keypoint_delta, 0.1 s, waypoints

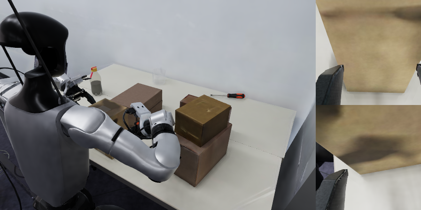R -97 491 628, -70 59 40, 64 27 72, 52. L -261 452 743, 74 41 -53, -58 0 -81, 53. Camera 595, 0 51 86, 100 -1 0

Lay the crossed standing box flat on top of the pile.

R501500501489483494489490504 L503511500494502495501499501
